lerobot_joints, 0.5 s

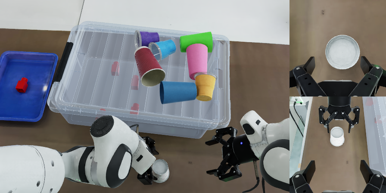R joints 36 -46 -17 -165 33 133 -86, 295 -174 185, 0 64 -77, 100 -1 0, 88. L joints -61 -2 3 -145 -48 160 79, 300 -21 46, -1 -44 -90, -100 2 0, 87. Camera -2 0 1033, 51 3 -86, 7 -100 0
{"right_j1.pos": 36.0, "right_j2.pos": -46.1, "right_j3.pos": -16.5, "right_j4.pos": -164.6, "right_j5.pos": 33.1, "right_j6.pos": 133.1, "right_j7.pos": -86.2, "right_grip.pos": 100, "left_j1.pos": -61.1, "left_j2.pos": -1.7, "left_j3.pos": 3.1, "left_j4.pos": -145.4, "left_j5.pos": -47.7, "left_j6.pos": 159.7, "left_j7.pos": 79.4, "left_grip.pos": 99}

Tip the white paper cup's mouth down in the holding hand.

{"right_j1.pos": 36.0, "right_j2.pos": -46.1, "right_j3.pos": -16.5, "right_j4.pos": -164.6, "right_j5.pos": 33.1, "right_j6.pos": 133.1, "right_j7.pos": -86.2, "right_grip.pos": 100, "left_j1.pos": -57.0, "left_j2.pos": -14.9, "left_j3.pos": 4.4, "left_j4.pos": -151.5, "left_j5.pos": -38.0, "left_j6.pos": 152.2, "left_j7.pos": 73.7, "left_grip.pos": 99}
